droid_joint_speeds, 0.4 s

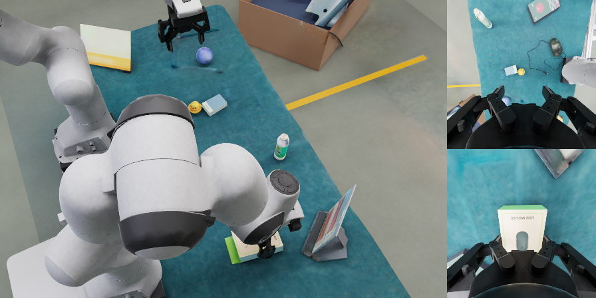R joints -58 17 44 -157 -36 158 -19, 347 -282 26, -12 1 -99, -10 -100 0, 79. L joints -1 -41 1 -153 0 113 44, 332 246 324, 1 0 -100, -100 0 -1, 85. Camera 113 -615 1080, 21 52 -83, 93 -36 0

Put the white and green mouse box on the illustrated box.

[-0.12, -0.08, 0.15, -0.03, 0.17, -0.03, -0.12, 0.07, 0.00, 0.00, 0.00, 0.00, 0.00, 0.00, 0.00, 0.00]
